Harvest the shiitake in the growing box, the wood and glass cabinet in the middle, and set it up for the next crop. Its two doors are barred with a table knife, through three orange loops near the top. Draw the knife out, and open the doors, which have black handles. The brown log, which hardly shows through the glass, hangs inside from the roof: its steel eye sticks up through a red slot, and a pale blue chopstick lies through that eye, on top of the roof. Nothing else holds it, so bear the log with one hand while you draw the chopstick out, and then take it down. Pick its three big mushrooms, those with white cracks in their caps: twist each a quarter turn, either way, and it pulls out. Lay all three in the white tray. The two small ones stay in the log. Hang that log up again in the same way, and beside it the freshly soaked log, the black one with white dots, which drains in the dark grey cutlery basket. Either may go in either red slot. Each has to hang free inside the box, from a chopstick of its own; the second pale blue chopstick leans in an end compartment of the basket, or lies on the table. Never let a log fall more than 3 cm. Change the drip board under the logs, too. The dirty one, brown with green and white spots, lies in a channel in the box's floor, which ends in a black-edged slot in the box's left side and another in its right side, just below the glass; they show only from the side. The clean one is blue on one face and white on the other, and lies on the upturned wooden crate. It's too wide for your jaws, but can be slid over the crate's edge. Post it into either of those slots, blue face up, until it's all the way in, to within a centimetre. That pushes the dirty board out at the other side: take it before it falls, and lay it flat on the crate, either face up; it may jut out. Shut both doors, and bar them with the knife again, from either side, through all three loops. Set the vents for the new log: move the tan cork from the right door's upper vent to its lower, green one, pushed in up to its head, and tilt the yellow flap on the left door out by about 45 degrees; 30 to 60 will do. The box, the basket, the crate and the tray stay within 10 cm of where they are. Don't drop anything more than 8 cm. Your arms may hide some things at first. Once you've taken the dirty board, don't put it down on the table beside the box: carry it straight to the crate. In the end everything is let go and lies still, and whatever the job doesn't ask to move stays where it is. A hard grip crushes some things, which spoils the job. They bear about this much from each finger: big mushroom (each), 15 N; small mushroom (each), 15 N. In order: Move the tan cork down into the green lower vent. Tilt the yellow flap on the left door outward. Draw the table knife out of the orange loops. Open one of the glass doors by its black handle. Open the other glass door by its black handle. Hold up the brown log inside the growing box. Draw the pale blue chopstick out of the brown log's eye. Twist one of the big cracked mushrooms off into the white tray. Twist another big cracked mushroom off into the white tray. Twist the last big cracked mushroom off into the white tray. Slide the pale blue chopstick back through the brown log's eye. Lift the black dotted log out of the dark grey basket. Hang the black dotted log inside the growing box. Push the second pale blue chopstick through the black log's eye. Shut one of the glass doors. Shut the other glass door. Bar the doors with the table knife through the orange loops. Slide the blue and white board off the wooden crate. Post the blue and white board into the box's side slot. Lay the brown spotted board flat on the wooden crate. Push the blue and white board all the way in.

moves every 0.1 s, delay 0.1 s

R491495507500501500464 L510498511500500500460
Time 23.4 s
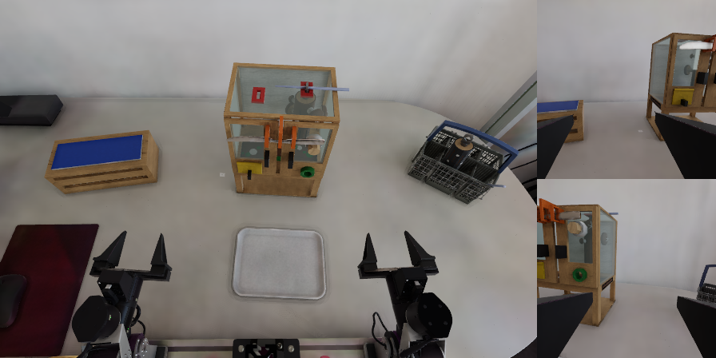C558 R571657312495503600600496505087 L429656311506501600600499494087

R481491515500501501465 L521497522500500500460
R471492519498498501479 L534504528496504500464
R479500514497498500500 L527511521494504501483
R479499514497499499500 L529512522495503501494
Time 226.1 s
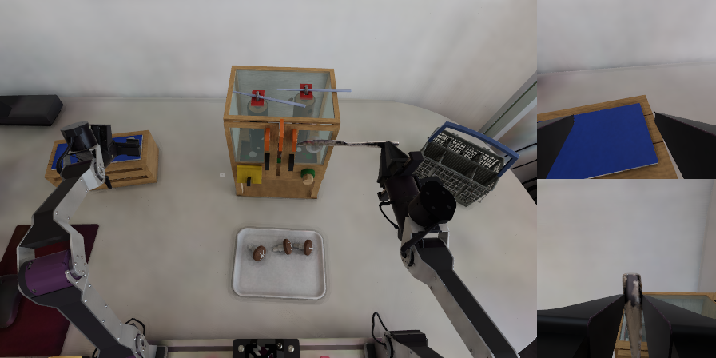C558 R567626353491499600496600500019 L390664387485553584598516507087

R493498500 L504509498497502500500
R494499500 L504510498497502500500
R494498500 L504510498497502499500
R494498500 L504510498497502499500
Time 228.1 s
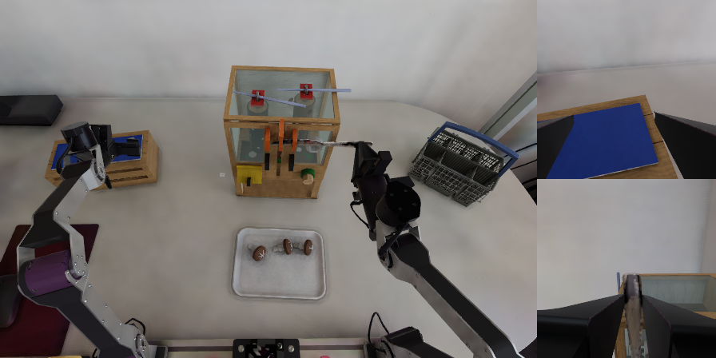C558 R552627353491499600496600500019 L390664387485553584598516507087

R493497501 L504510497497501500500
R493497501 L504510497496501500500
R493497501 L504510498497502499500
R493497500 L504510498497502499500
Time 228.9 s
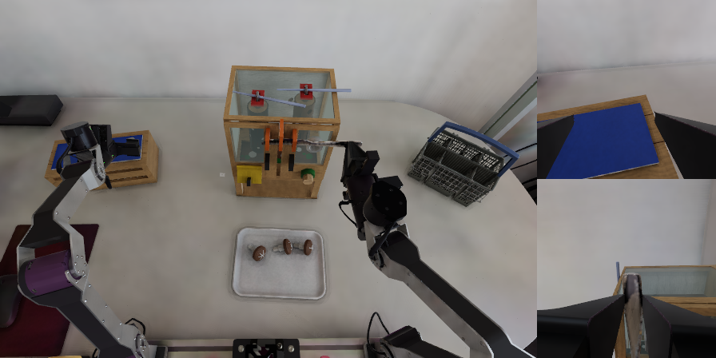C558 R546627353491499600496600500019 L390664387485553584598517507087

R493497501 L505510498497502499500
R493497500 L504510498497502500500
R493497500 L504510498497502500500
R493497501 L504509498497502499500
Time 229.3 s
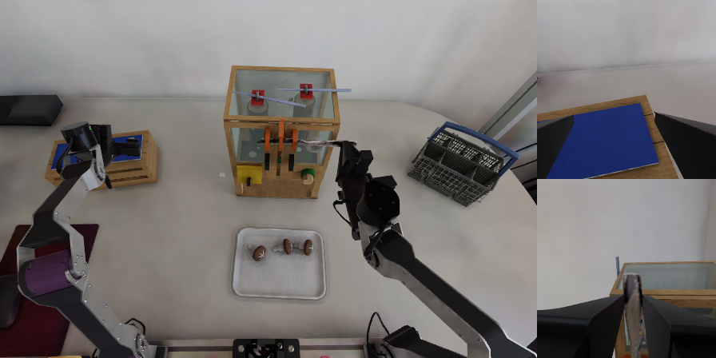C558 R543627353491499600496600500019 L390664387485553584598517507087

R493497501 L505509498497502499500
R494497501 L504510498497502499500
R494497500 L504510498497502499500
R494497500 L504510497497502499500
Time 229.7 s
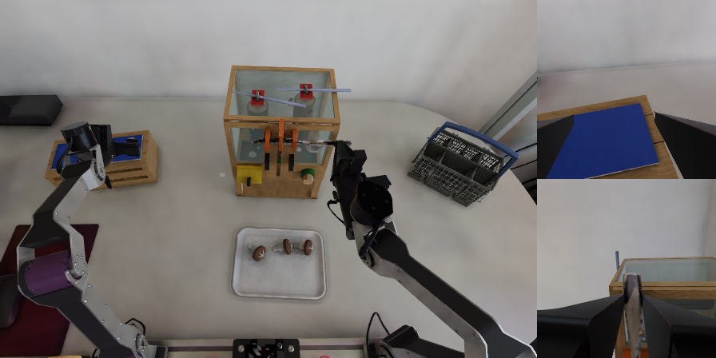C558 R541627354491499600496600500019 L390664387485553584598517507087

R493497501 L504510497496502499500
R493497501 L504510498497502499500
R493497501 L504510498497502499500
R494497500 L504510497497502500500
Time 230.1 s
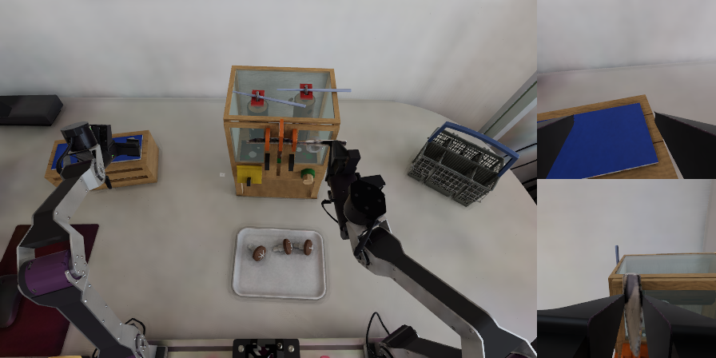C558 R538627354491499600496600500019 L390664387485553584598516507087

R494497500 L504510498497502500500
R494497501 L504509498497501499500
R493498501 L504509498497502499500
R494499501 L504510498497502500500
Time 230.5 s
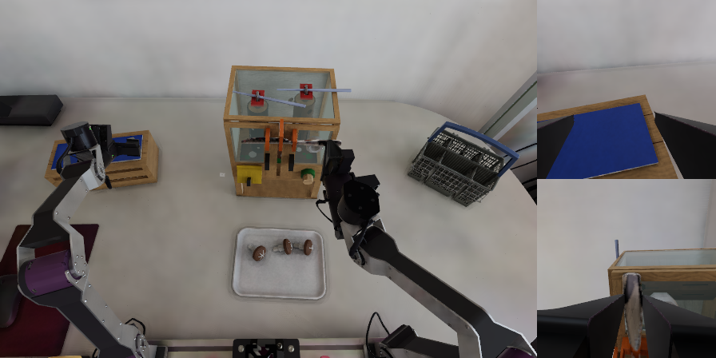C558 R535626354491499600496600500019 L390664387485553584598516507087

R493500500 L504510498497502500500
R494500500 L504510498497502499500
R493500501 L504509498497502499500
R494500501 L504510497497501499500
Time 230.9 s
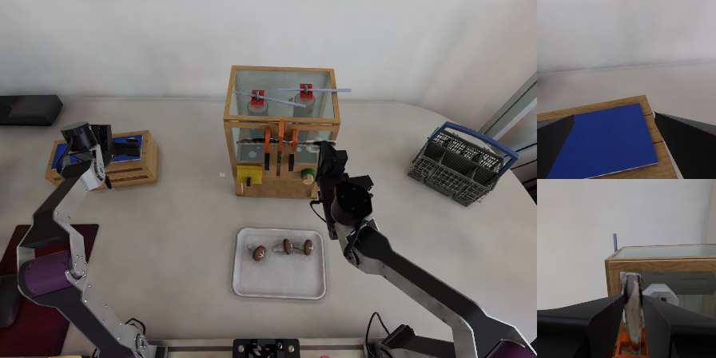C558 R532627354491499600496600500019 L390664387485553584598516507087

R497499500 L504510497497501499500
R500498500 L504510498497502500500
R501497500 L504510498497502500500
R501497500 L504509498497502499500
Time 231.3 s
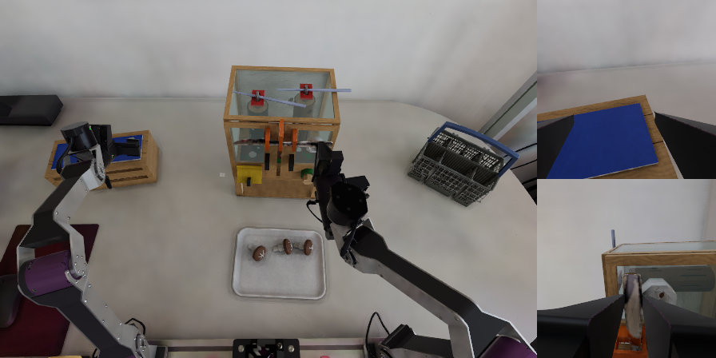C558 R530628354490499600496600500019 L390664387485553584598516507087

R501496500 L504509498497502499500
R502497500 L504509498497502500500
R502497500 L504510498497502500500
R501497500 L504510498497501499500
R501498500 L504509498497502499500
R502497500 L504510498497502500500
R502497500 L504510497497502499500
R501498500 L504510498497502499500
R501498500 L504509498497502500500
R502497500 L504509498497501500500
R502497500 L504510498497501499500
R501498500 L504509498497502499500
R501498500 L504509498497502499500
R502498500 L504510498497502499500
R502497500 L504510498497502500500
R502497500 L504510497496502500500
R502498500 L505510497497502499500
R501498500 L505510498497502499500
R501498500 L504510498497502499500
R502498500 L504510498497502499500
R502497500 L504510497497502499500
R502497500501501500521 L505518504496502500500
R502498500501501500521 L506526512496502500500
R503498485501501499516 L508532516496502499500
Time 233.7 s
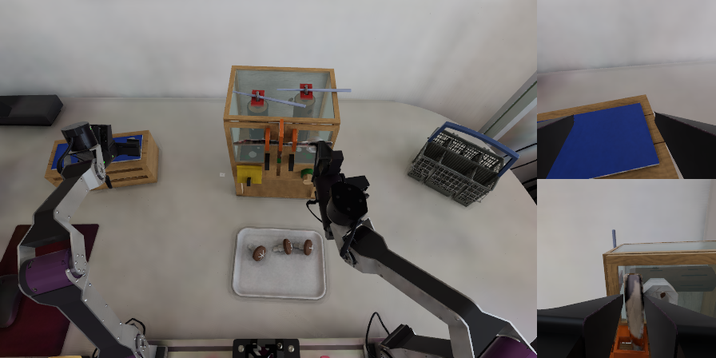C558 R530627354491499600496600501030 L389666389485553584598517507087

R504500470 L510534516496503499500
R503499475 L509526510496503499500
R506502481502498491500 L507518503496502499500
R510506482503498483500 L506511499497502499500
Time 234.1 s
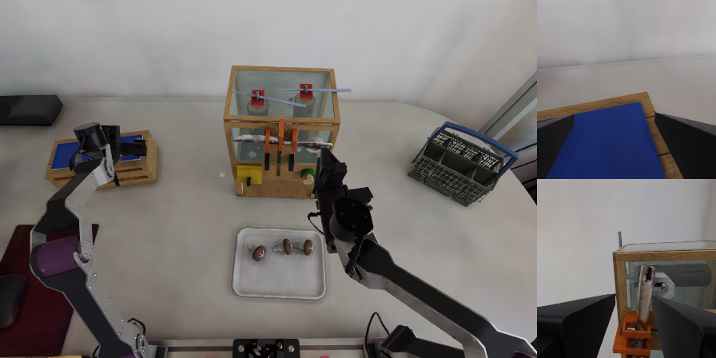C558 R531627346491497600498600503038 L390673394486554583598516506087

R512508482504498482500 L506509499497502500500
R511506484505497482500 L506509499497502500500
R511507485504497481500 L506508498497502499500
R512508485504498481500 L507509498497502499500
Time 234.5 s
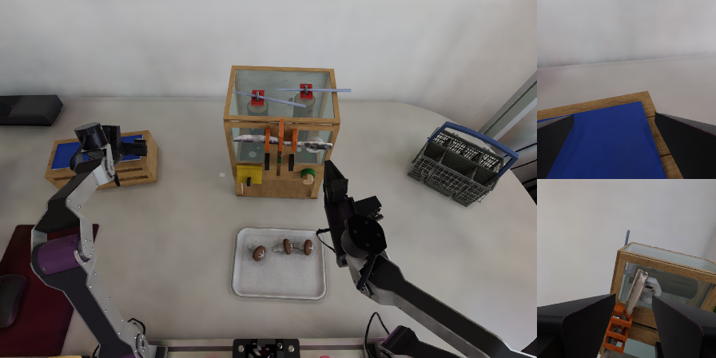C558 R534629340485495599525596509038 L390674394485554583598516507087

R512507484505498482500 L506509498498502499500
R512507484505498482500 L506509498497502499500
R512507485504498481500 L506509498497502500500
R512506485504497481500 L506509498497502500500
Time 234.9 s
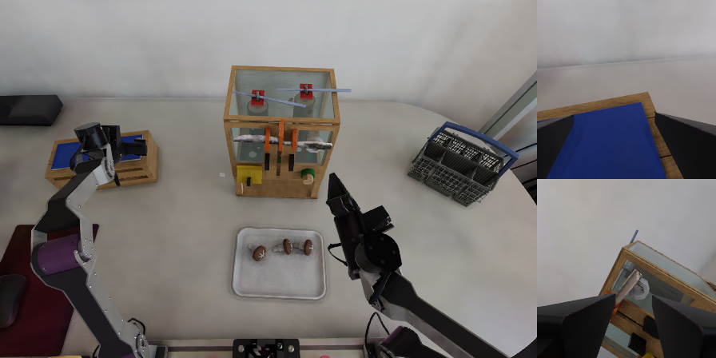C558 R538632334480493598550585516038 L390673394485554583598516507087

R512507485504497482500 L507509498497503499500
R512507485505498482500 L507509498497503499500
R512508485505498481500 L506510498497502500500
R512508485504498481500 L506510498497502500500
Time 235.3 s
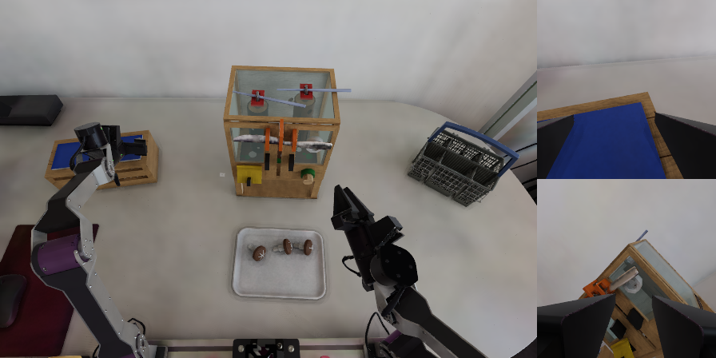C558 R541634329473493596570567525038 L390673394485554583598516507087

R512507485504498482500 L506510498497502499500
R511506484505498482500 L506510498497502499500
R512506484505498481500 L506509498497502499500
R512506485505498481500 L506509497497502499500
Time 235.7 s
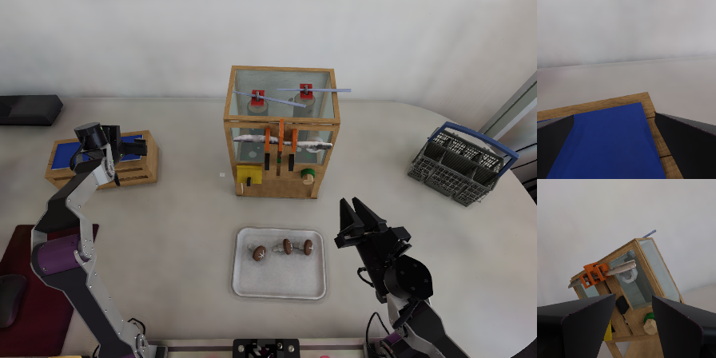C558 R545637323468495594584544531038 L390673394485554583598516507087

R509503491503499490500 L506509497497502500500
R507503492503499492500 L506510498497502500500
R507505491503499488500 L506509498497502499500
R508505491503499488500 L506509498497502499500
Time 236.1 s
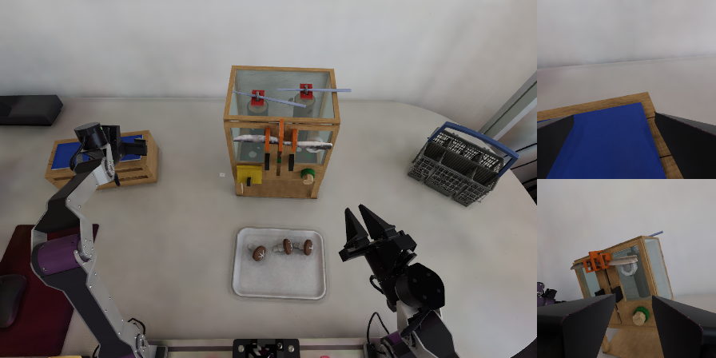C558 R548639319464497593590526536038 L390673394485554583598516507087

R505501494502500493500 L506509498497502500500
R505501495502500495500 L506510498497502500500
R504503494502499493500 L506510498497502499500
R506504494502500492500 L507509498497502499500
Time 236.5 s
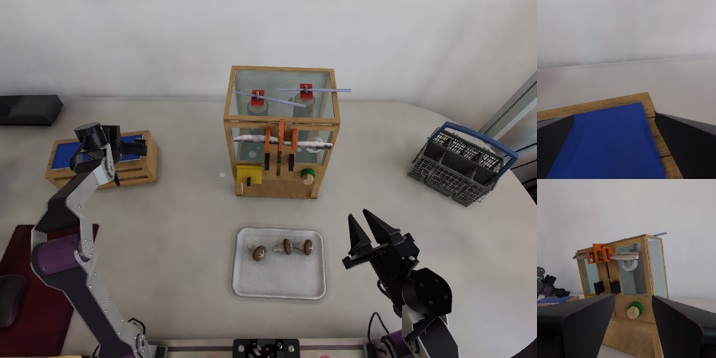C558 R549640317462498592591515538038 L390673394485554583598516507087

R505504494502500492500 L507509498497503500500
R505503494502500492500 L506510498497503499500
R503502496501500495500 L506510498497502499500
R502500499 L506509498497502499500
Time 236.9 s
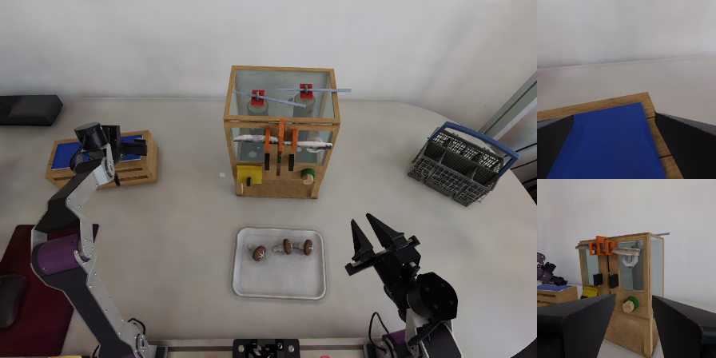C558 R551641315461500592592505539038 L390673394486554583598516507087

L506509497497502500500
L506509497497502500500
L506510498497502499500
L506509498497502499500
L506509498497502500500
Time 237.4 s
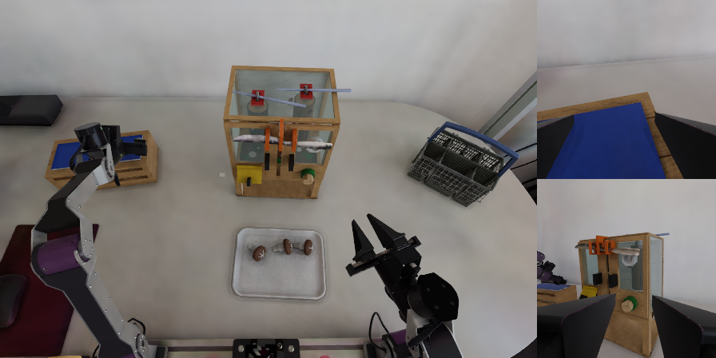C558 R551641315461500592592504538038 L390673394486554583598516507087

L506509498497502500500
L506510498497502500500
L506510498497502499500
L506509498497502499500
L506509498497503500500
L506509498497502500500
L506510498497502499500
L507510498497502499500
L506509498497502499500
L506509498497502500500
L506510498497502500500
L507510497497502499500
L507509498497503499500
L506508498497503500500
L506509498497502500500
L506510498497502499500
L506510498497502499500
L506510498497502499500
L504517499497502499500
L502525501496503500500
L503530500496503499500
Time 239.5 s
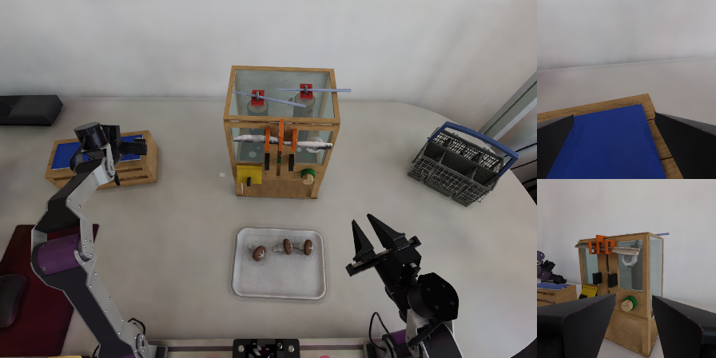C558 R551641315462500592592504538038 L390673395485553584598517507087

L504534498496502499500
L504525496496501499500
L504518496496502499500
L494511496497502500500
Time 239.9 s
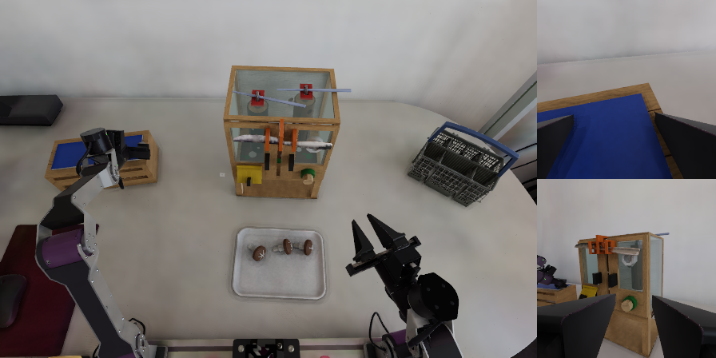C558 R551641315462500592592504538038 L390680396486554583599516506087

L484510494497501500500
L477511493497501499500
L476512493496501499500
L476512493496501499500
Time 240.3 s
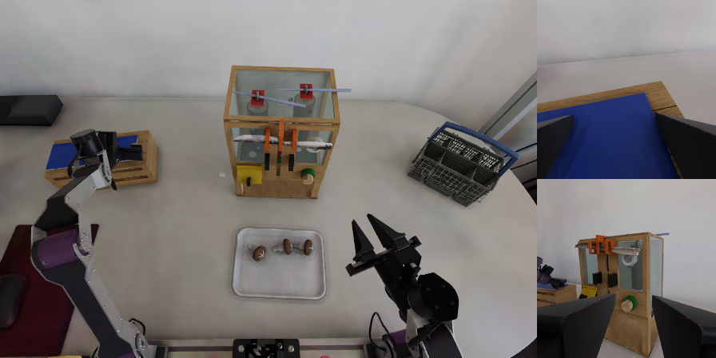C558 R551641315462500592592504538038 L383679395487553584599516505087

L477512493496501499500
L477513493496500499500
L479513493497500499500
L487513494497501499500
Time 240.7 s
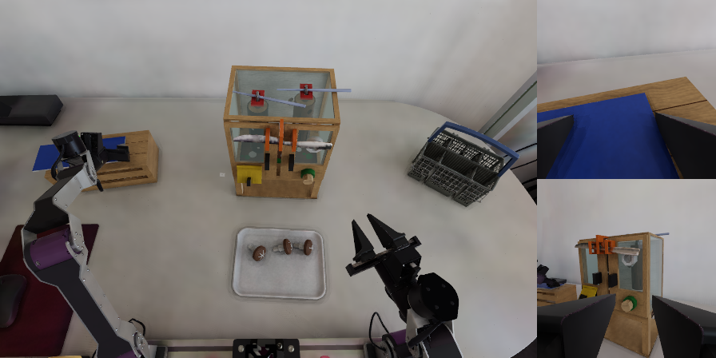C558 R551641315462500592592504538038 L374679393486553583598516506087

L495513495496501499500
L501512497496502499500
L505504497496502499500
L506498497497502499500
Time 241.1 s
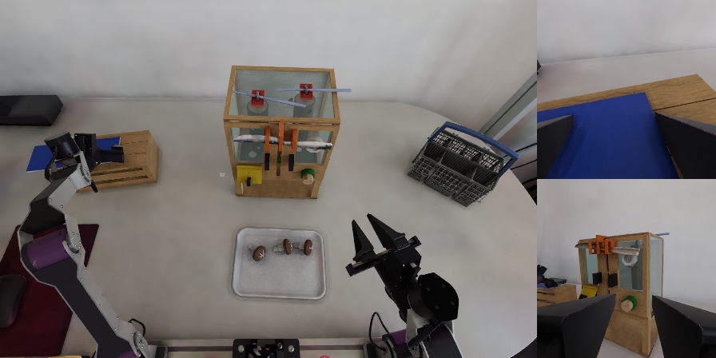C558 R551641315462500592592504538038 L371680393486554583598516506087

L508492498497502499500
L509487499
L507492500
L507500500
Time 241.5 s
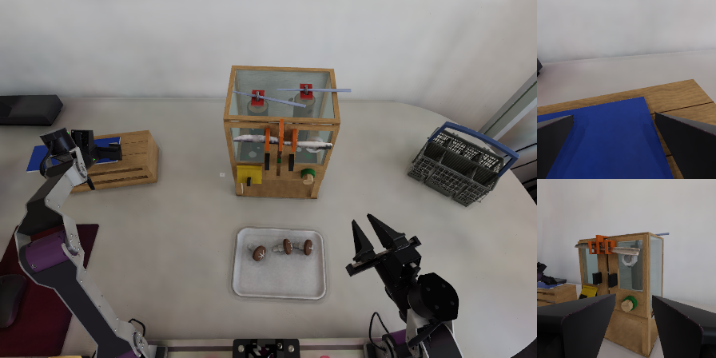C558 R551641315462500592592504538038 L371675392486555582599516506087

L507508498498502499500
L507510498497502499500
L507510498497502499500
L507510498497502499500
L507509499497502499500
L507510499497502499500
L507510499497502499500
L507510498497502499500
L507509498497502499500
L507509499497502499500
L507509499497502499500
L507510498497502499500
L507510498497502499500
L507510498497502499500
L507510498497502499500
L507510499497502499500
L507510499497502499500
L507510499497502499500
L507510498497502499500
L507509498497502499500
L507509499497502499500
L507510499497502499500
L507510498497502499500
L495508491500506506460
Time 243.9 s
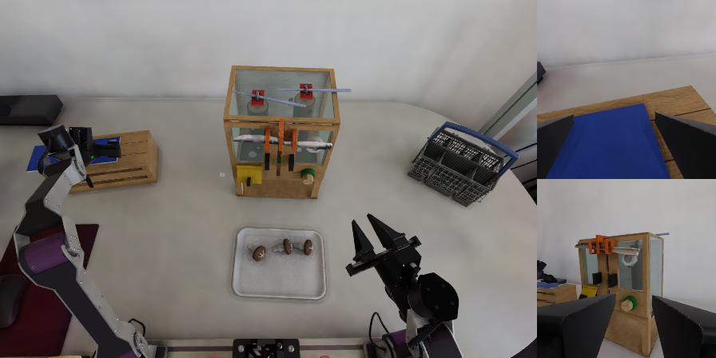C558 R551641315462500592592504538039 L371673392486554583598517506087

L483506485503510513460
L474507479504509514470
L470507477504508514489
L473507478504510514500
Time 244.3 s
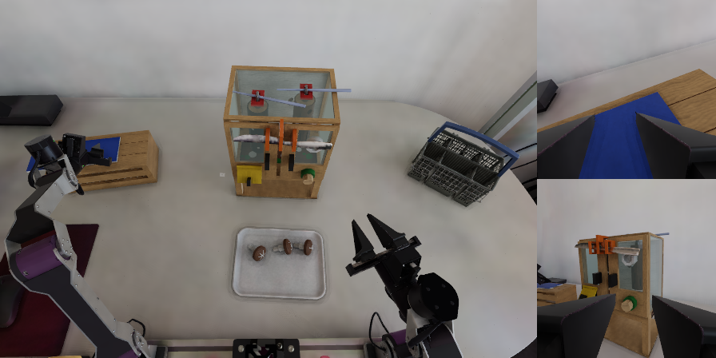C558 R551641315462500592592504538039 L364672388486545588594535497044

L474507479504510514500
L473507479505509514500
L473508479505509514500
L473510479504509514500
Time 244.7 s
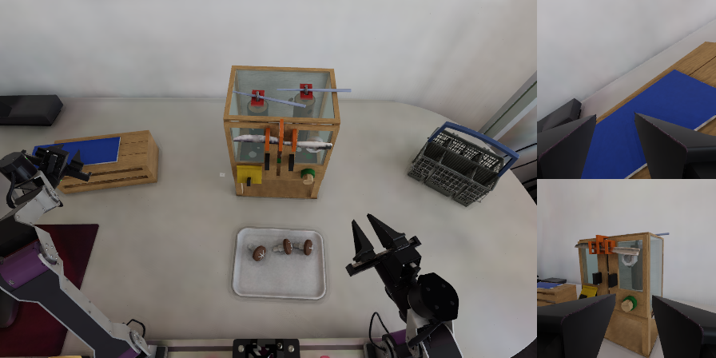C558 R551641315462500592592504538039 L353669381488533594581558490043

L473511480504509514500
L473510481504509514500
L472510481504509514500
L472508481505509514500
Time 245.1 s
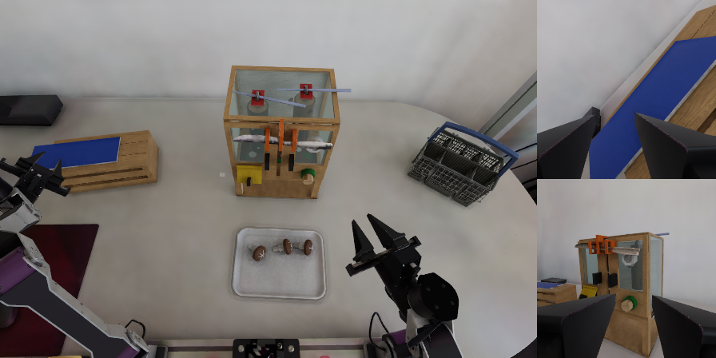C558 R551641315462500592592504538039 L342669373494523597564576486043

L471507481505509514500
L471508481505510514500
L471507481505510514500
L471509482506509514500
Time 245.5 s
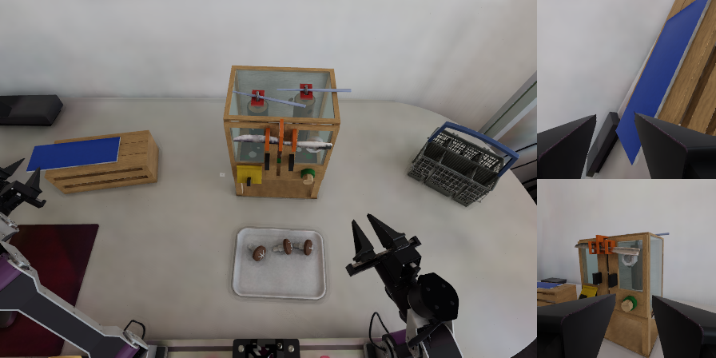C558 R551641315462500592592504538039 L331667366503513599542590487043

L472510484506509514500
L480520492505509514500
L488529499505509514500
L499538509504509512500
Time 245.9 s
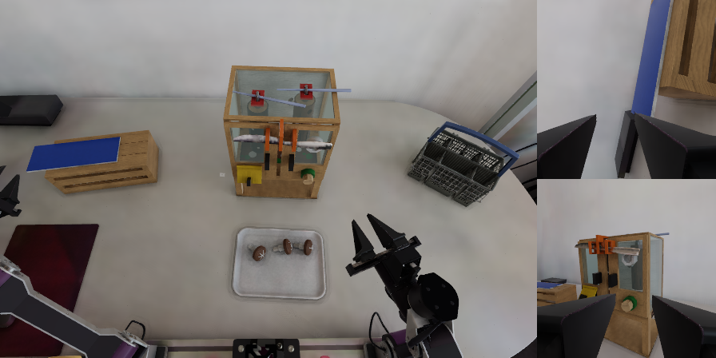C558 R551641315462500592592504538039 L321668360512505599517598493043

L507544517504509510500
L511541519503508507500
L513532523501506503500
L512521523499504501500
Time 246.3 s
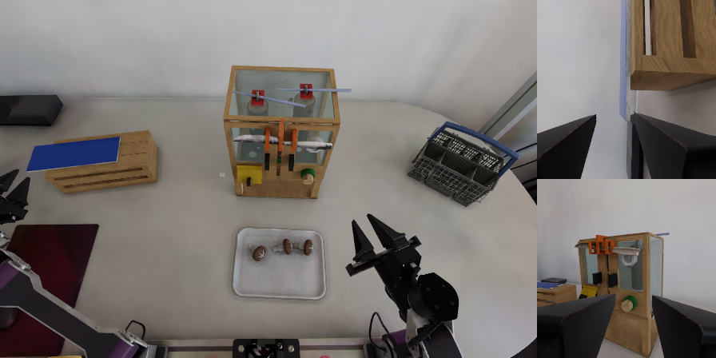C558 R551641315462500592592504538039 L321679366520502598502600498043

L512514521499503500500
L509509513
L508508511
L507510511
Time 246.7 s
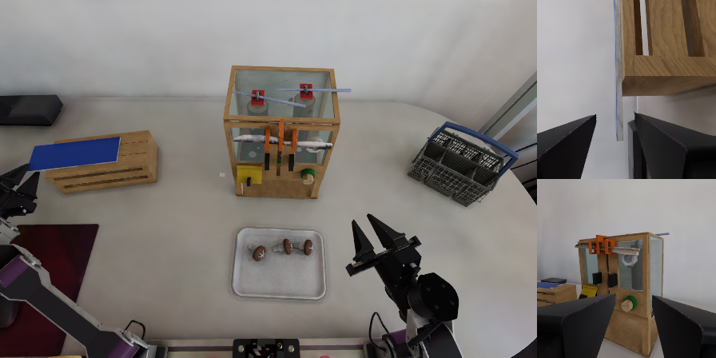C558 R551641315462500592592504538039 L323681372522501598498600499043

L509510512498502498500
L509510511498502498500
L508510510498502498500
L507510509498502498500
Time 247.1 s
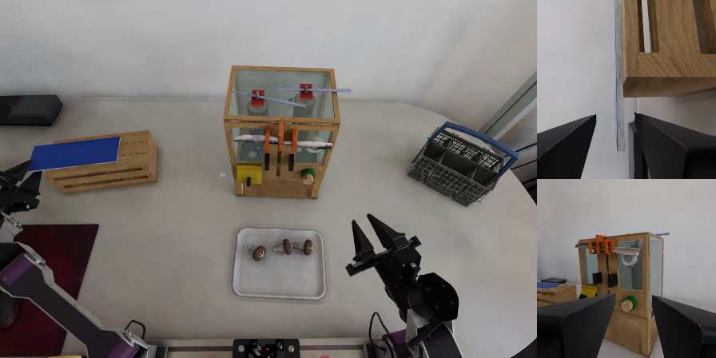C558 R551641315462500592592504538039 L323681375522501598498600499043

L508510509498502498500
L508510508498502498500
L507510505498502498500
L506510503
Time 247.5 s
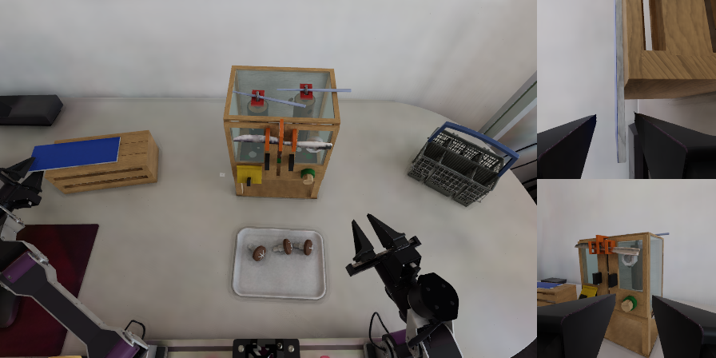C558 R551641315462500592592504538039 L324681378522501597499600499043

L505510502
L505509501
L505509501
L505509501
L505509501
L505509501
L505509501
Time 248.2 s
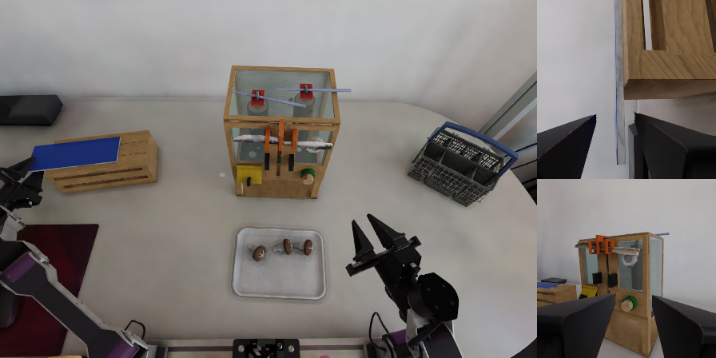C558 R551641315462500592592504538039 L324681378522501597499600499043

L505507502
L505507502
L505507501
L504507501
L504506501
L504506501
L504506501
L504506501
L504506501
L504505501
L504506501
L504506501
L504506501
L504506501
L504506501
L503504501
L503504501
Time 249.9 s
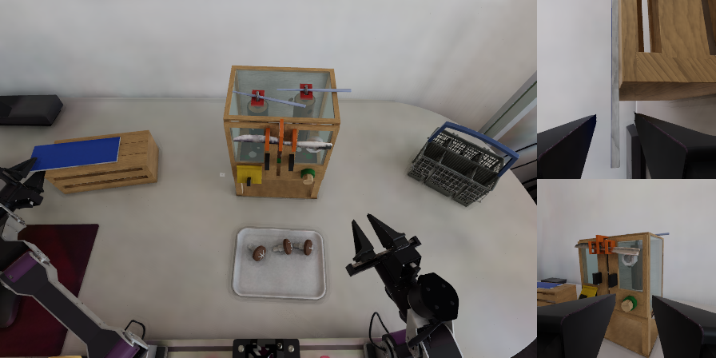C558 R551641315462500592592504538039 L324682378523502597500600498043

L503504501
R500500500500500500539 L500504503500500500460
R500500500500500500539 L496505505501500500460
R500500500500500500524 L498505504500500499473
R500500500500500500505 L500506502499500499493
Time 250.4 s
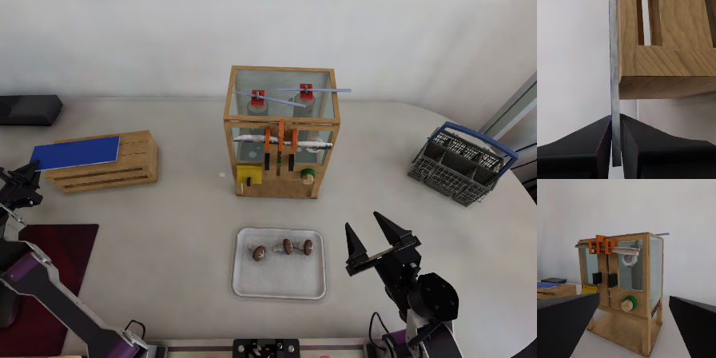C558 R551641315462500592592504538074 L324681379523501597499600499007

L501507501499500499495
L502506501499500499495
L502495499499500499495
L501482498
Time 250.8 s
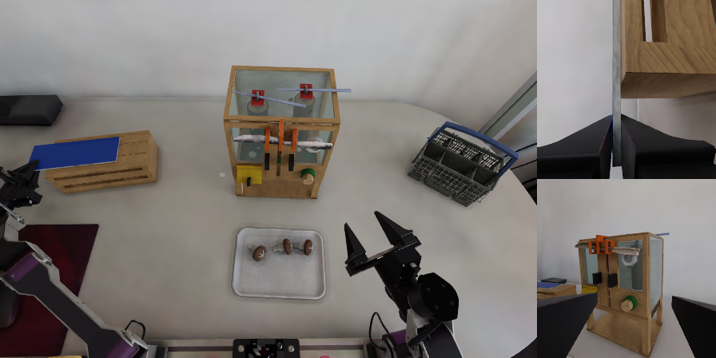C558 R551641315462500592592504538077 L323681379522501597500600499006

R497500500503499496500 L510476491
R495501501506498492500 L518470485
R495502501505497492500 L519469485
R495504501504497492500 L525477484
